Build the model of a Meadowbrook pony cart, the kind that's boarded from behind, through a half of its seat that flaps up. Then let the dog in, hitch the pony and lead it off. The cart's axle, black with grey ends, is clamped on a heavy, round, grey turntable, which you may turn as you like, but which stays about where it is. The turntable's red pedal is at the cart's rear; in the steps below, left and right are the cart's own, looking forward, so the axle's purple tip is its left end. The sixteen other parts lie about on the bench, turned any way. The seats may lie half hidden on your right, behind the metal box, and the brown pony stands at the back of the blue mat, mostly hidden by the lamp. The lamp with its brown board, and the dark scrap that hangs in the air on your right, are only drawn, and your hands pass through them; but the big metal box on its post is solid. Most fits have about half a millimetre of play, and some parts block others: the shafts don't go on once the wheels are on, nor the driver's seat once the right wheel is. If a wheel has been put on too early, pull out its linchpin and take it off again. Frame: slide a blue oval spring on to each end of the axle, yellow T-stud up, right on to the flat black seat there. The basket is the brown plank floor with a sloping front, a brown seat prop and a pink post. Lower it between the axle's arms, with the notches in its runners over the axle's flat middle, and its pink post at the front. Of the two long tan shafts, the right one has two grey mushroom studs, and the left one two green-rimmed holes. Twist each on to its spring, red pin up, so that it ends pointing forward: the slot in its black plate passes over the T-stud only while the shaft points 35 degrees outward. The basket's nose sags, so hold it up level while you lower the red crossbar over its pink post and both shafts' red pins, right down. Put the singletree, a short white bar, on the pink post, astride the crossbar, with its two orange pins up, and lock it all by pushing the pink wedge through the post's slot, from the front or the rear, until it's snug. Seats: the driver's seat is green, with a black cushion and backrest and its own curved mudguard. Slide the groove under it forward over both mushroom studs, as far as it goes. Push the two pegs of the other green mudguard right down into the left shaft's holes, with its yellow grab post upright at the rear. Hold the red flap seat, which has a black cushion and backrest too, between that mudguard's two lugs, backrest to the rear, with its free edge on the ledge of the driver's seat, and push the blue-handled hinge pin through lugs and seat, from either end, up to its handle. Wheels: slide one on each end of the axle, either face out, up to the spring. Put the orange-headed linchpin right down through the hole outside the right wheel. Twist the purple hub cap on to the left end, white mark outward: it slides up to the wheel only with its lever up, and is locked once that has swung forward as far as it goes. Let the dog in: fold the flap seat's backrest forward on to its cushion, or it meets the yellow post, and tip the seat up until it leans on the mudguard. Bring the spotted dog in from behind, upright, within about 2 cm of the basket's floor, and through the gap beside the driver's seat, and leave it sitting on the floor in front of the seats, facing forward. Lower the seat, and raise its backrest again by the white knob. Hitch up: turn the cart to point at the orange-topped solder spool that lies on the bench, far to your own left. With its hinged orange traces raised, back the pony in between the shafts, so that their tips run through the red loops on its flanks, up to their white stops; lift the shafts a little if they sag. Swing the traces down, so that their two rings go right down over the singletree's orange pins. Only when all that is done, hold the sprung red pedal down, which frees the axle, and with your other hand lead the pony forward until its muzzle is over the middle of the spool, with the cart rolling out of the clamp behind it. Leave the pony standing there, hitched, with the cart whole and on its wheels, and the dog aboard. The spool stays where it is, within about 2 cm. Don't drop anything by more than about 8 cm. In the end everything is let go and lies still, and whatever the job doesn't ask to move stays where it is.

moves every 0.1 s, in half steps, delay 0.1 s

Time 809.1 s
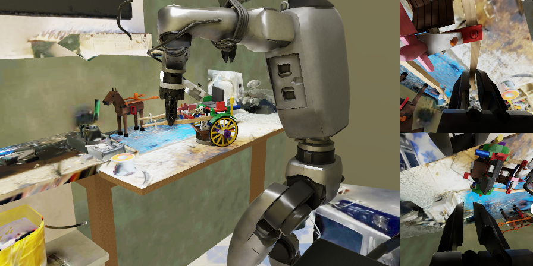C517 R524519494503600499416502446014e565460505 L483558456493600500520502402010e490495413

L529500480502478492500
L528500484504480493500
L528500486504482493500
L528500486501484494500
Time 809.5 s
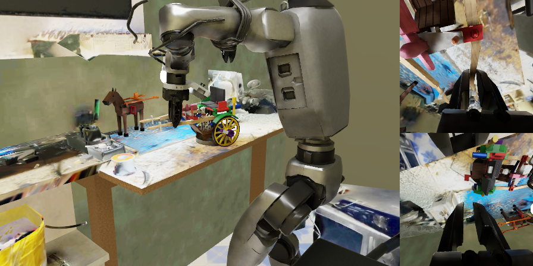C517 R524519494503600499416502446014e565460505 L486558453495600501533502406010e491494411

L527500487501486494500
L525500489501486494500
L524500491501488494500
L523500491501490494500
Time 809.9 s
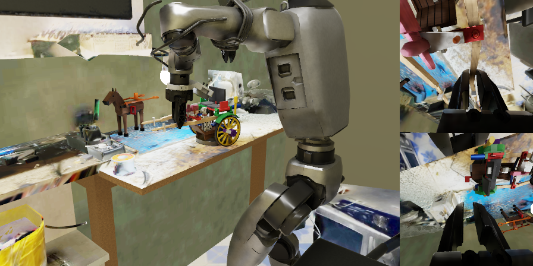C517 R524519494503600499416502446014e565460505 L488558451496600501542502409010e492494409

L523500491501490494500
L521500490501492494500
L520500492501492496500
L518500494501494496500
